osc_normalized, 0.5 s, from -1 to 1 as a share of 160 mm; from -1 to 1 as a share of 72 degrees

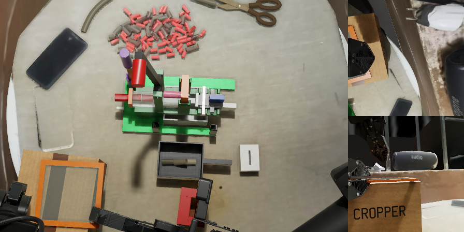R 200 140 116, 48 88 -3, -2 -3 -100, 4. L 269 264 173, 39 12 -91, 82 -50 29, 0. Camera 176 -3 1005, 20 -4 -98, -20 -98 0

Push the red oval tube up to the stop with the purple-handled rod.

[-0.025, -0.092, 0.276, -0.074, -0.045, 0.060, 1.00, 0.000, 0.000, 0.000, 0.000, 0.000, 0.000, 1.00]
